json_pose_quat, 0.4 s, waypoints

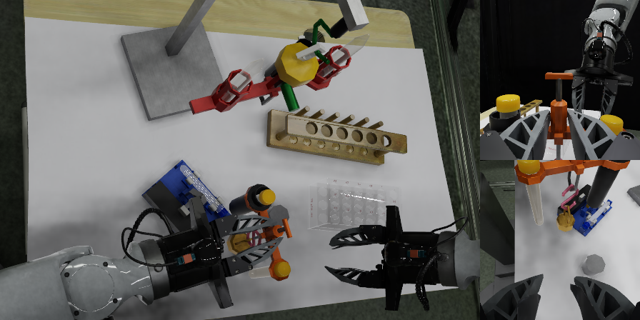R 188 -274 132, 14 61 -78, 99 -16 5, 33. L 225 -143 184, 20 -98 6, -98 -20 0, 16. Camera 149 203 924, 22 -38 -90, -10 -93 37
{"right": {"position": [0.188, -0.274, 0.132], "rotation": [0.197, -0.713, -0.617, -0.269], "gripper": 0.033}, "left": {"position": [0.225, -0.143, 0.184], "rotation": [0.458, 0.532, -0.433, 0.565], "gripper": 0.016}}

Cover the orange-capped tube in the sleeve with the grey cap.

{"right": {"position": [0.177, -0.301, 0.116], "rotation": [0.171, -0.734, -0.606, -0.254], "gripper": 0.034}, "left": {"gripper": 0.000}}
